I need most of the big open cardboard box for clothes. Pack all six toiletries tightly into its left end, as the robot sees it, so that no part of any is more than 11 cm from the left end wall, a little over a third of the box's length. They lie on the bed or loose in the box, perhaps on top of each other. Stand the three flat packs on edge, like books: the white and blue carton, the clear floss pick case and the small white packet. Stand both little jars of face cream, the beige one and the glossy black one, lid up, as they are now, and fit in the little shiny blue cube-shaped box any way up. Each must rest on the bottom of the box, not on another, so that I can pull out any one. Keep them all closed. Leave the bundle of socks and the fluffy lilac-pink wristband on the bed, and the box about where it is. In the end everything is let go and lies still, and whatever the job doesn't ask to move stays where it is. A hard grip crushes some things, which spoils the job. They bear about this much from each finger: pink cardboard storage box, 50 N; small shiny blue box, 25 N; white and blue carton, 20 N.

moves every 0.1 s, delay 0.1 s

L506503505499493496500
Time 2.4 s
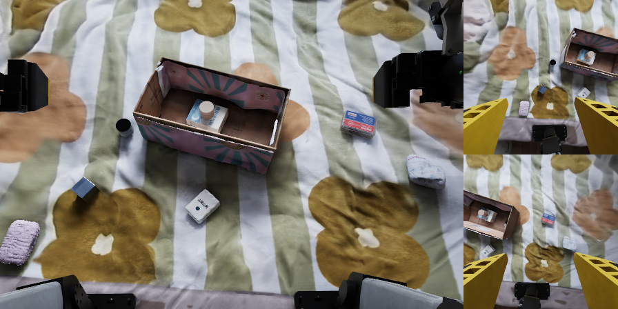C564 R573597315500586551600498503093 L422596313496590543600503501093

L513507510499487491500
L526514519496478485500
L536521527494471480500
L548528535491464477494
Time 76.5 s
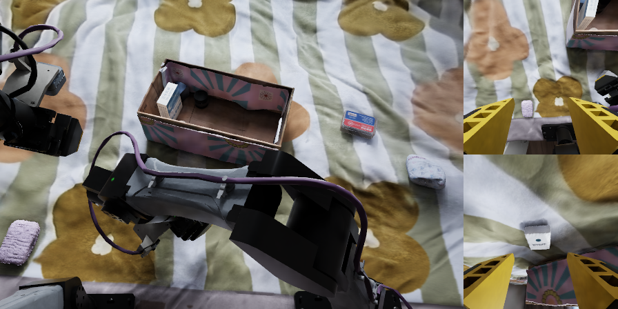C564 R489663298526593527431498572074 L424620309494595532599510489073

R505501501501498494500 L485483501516486491500
R505501500501498494500 L492486508513493495500
R505501500501498494500 L497487512511496497500
R506501499500498494500 L501487515511499498500
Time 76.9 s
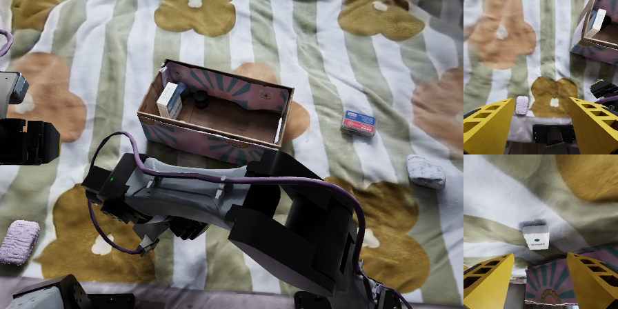C564 R488663299527592529430498572074 L420619305496593536600504501073

R506500498499498495500 L501487516511499499500
R507499498499499496500 L501487515511499499500
R505499498499499497500 L500487515510499499500
R504499499 L500488514509499499500
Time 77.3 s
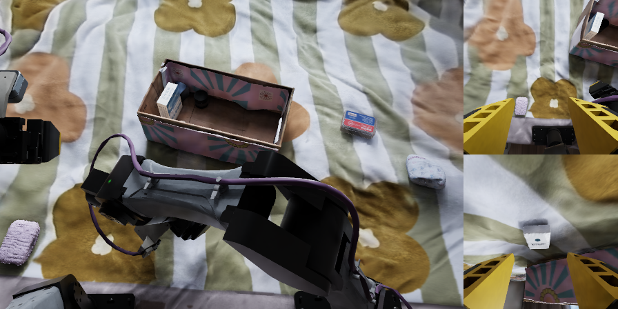C564 R489663299529591529429500571074 L420618306496592539600504501073

R502500499 L500491511507499500500
L499493508505500500500
L499495504503500500500
L500497502
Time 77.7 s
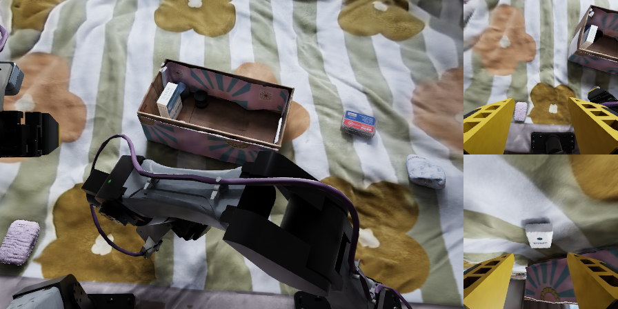C564 R490663298530591529429501571074 L420617309497590544600503502073

L499498501
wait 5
R499510501502498500500
R499519502504496500500
R500527503503496500500
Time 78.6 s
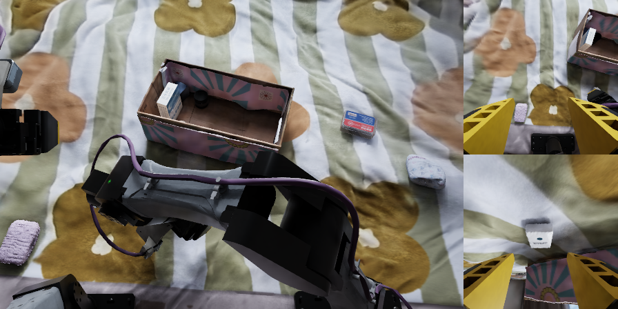C564 R489663298530591530428501570074 L420616309496589544600503502073

R502532503
R502529505
R501525505501500502500
R501517505
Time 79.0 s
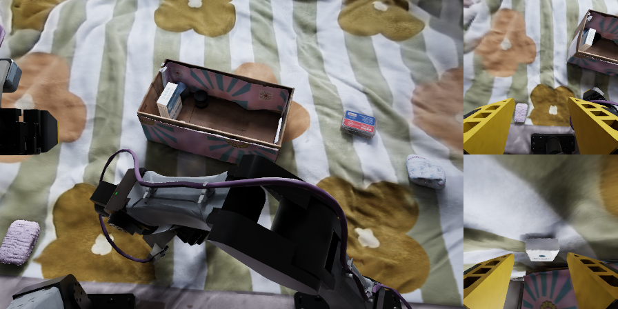C564 R491671298531590531426502568074 L420616309496589545600503502073

R501512504501501501500
R502508503
R503507502
R503506503501501501495
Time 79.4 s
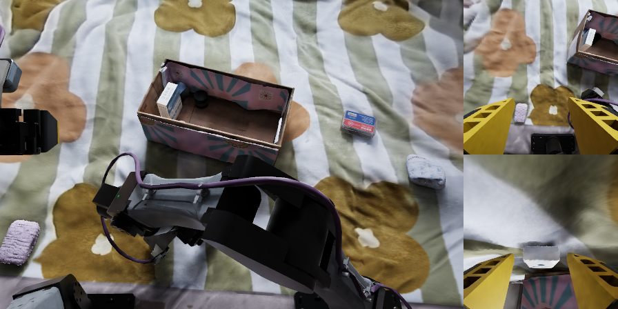C564 R490673298531590531426502567074 L420616309496589545600503502073

R503506503501501501495
R503506502501501501494
R503506502501501500494
R503505502501501500494
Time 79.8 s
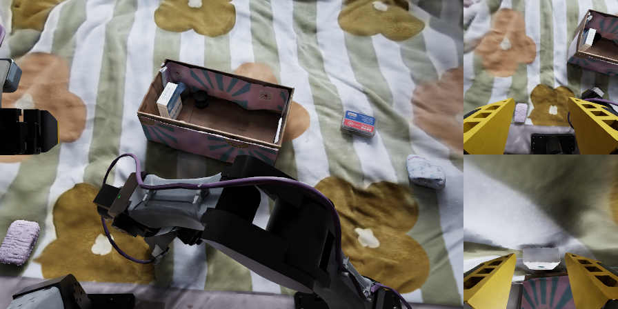C564 R491674298531590531426502567065 L420616309496590544600503502073

R501503503501501501494
R501502502501501500494
R501501502500501500494
R500501501500501500494
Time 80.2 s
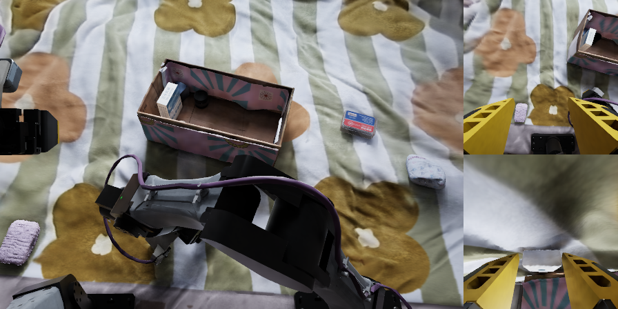C564 R491675299531590532426501568057 L420616309496590544600503502073

R500501500500500500494
R500501499500500500494
R500501499500500500494
R500501499500500500494
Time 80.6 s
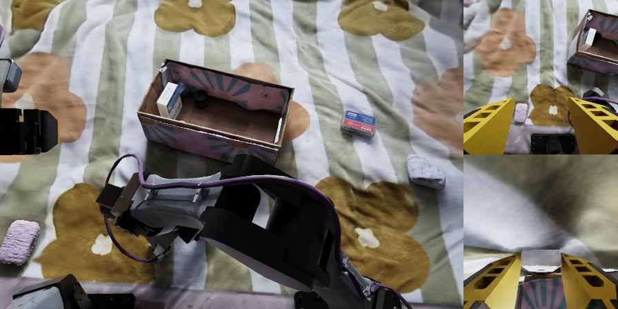C564 R491675299531590532426501568048 L420616309496590544600503502073

R500501499500500500494
R500501499500500500494
R500500499499500500494
R499501499499500500494
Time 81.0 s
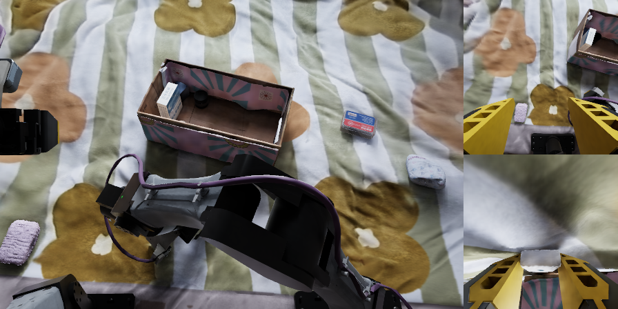C564 R491675299531590532426501568041 L420616309496590544600503502073

R499500499499500500494
R499500499500500501494
R499500499500500501495
R501495498499500500495
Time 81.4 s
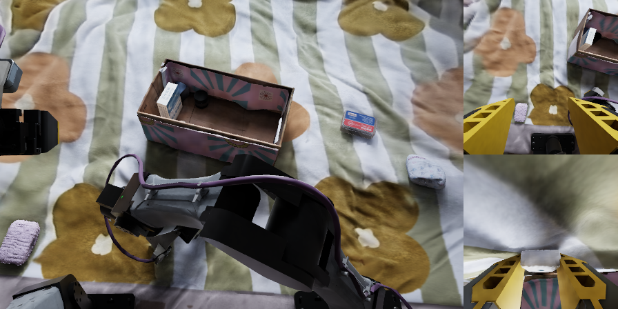C564 R491675299531590532426501568040 L420616309496590544600503502073

R502489498499500499507
R504475498496505504500
R505461498493510508500
R505440503489520518500
R501422509487528528500
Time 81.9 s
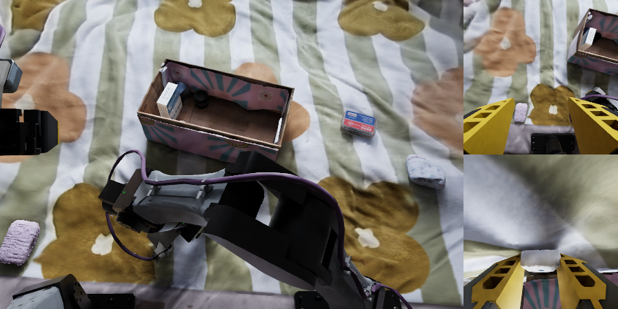C564 R494671299530592524431503573040 L420616309496590544600503502073

R496411515488532536500
R496410515489532539500
R495415516489530540500
R492420517490528541500
